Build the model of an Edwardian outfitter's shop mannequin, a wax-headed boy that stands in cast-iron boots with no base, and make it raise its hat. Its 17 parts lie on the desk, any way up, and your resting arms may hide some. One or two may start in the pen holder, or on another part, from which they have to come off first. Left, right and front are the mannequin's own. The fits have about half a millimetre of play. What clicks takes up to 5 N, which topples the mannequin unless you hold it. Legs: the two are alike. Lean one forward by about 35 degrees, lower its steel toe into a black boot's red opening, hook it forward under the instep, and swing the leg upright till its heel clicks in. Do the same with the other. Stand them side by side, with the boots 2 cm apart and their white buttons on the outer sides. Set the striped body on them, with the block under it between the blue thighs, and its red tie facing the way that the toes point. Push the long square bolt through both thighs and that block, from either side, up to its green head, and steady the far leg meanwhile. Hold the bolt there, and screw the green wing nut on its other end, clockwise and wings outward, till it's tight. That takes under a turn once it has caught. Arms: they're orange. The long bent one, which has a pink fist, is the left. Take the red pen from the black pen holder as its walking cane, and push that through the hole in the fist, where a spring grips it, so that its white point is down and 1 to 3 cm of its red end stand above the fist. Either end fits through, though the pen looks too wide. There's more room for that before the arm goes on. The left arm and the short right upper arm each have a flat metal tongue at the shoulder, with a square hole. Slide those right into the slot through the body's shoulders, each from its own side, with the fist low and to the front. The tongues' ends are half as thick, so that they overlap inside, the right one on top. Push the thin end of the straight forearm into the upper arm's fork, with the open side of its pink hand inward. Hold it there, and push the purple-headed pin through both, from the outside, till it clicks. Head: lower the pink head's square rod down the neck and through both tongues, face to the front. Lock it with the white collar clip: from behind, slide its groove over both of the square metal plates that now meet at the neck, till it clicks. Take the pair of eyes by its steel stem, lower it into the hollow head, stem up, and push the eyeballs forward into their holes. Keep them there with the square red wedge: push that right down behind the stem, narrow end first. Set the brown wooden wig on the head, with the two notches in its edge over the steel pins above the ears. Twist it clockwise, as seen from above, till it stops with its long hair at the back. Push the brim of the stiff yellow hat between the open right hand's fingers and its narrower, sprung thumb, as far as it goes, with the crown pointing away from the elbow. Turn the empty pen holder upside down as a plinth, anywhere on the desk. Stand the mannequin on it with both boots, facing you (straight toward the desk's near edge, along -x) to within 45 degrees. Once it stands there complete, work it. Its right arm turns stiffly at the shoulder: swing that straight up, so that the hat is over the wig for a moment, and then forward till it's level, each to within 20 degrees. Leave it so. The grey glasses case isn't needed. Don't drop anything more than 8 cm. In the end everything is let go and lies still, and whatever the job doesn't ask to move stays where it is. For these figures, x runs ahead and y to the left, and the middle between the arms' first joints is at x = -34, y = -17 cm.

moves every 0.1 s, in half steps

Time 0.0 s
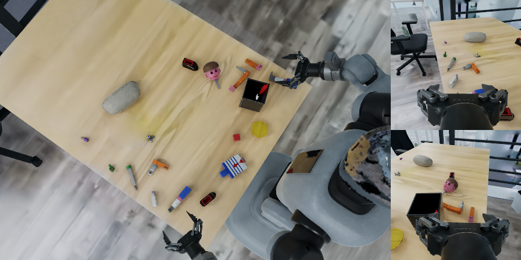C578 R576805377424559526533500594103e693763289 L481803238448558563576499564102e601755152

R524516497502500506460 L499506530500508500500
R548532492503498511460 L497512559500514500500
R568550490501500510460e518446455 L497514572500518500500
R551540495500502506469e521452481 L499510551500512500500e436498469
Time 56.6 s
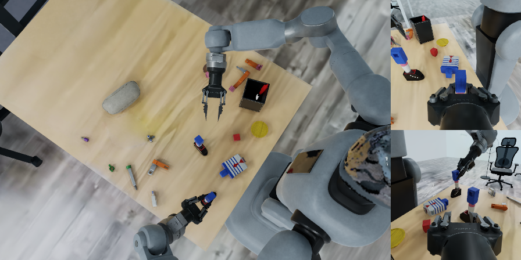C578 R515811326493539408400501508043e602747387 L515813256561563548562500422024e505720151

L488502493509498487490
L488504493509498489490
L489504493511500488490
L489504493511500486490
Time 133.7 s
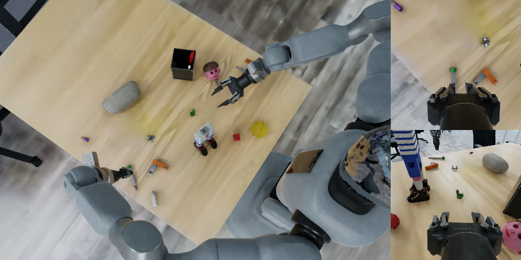C578 R518829352427560466457500590054e650740388 L437826279526595517591470529024e474704219

L488506489e502486535
L486504489496498501500
L486504488496496501500
L489504491
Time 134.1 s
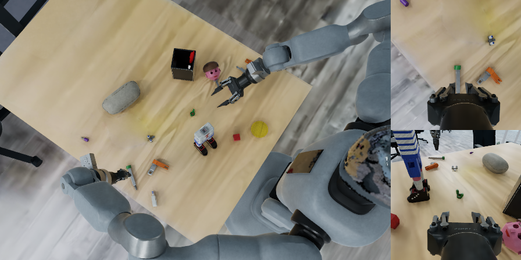C578 R518829352427560466457500590054e650740388 L435827277525596515591471531024e474702224

L493506492496498499500e503492532
L494502495e505488530
L493498496
L493498498
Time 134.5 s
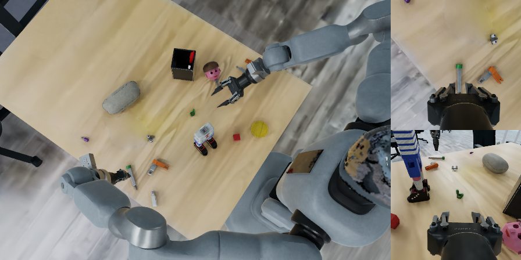C578 R518829352427560466457500590054e650740388 L435828276526596514590471532024e475702227

hold
hold
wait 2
L505514503
L507528504
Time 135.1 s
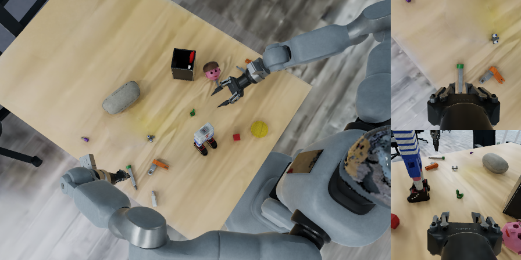C578 R518829352427560466457500590054e650740388 L435830276525596513590472532024e475703228

L511530507
L507524508e504502526
L502512508e505492530
L499510498
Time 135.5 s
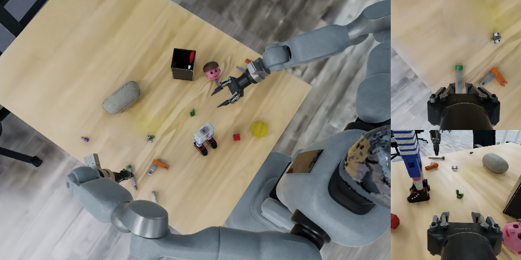C578 R518829352427560466457500590054e650740388 L437834277526596514590471532024e475704232

L500510500
L502512506
L506512505e505498524
L504510507e507494529
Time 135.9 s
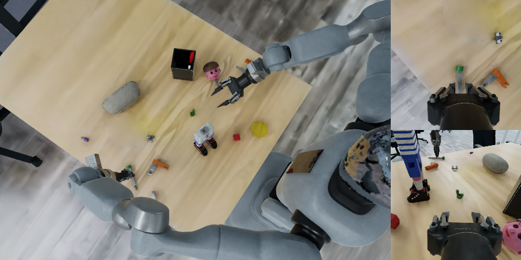C578 R518829352427560466457500590054e650740388 L437837278526596514590471532024e475705234

L501512498
L499506498
hold
hold
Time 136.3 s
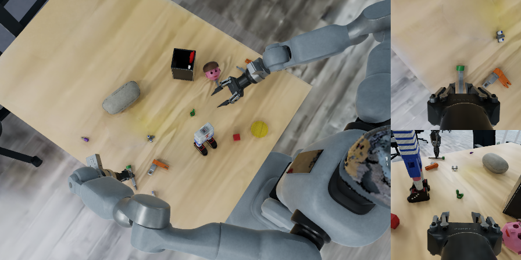C578 R518829352427560466457500590054e650740388 L437838277526596514590471532024e476705236

hold
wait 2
L501500502501498502476
L501500502501498502476
L504500499499500498486
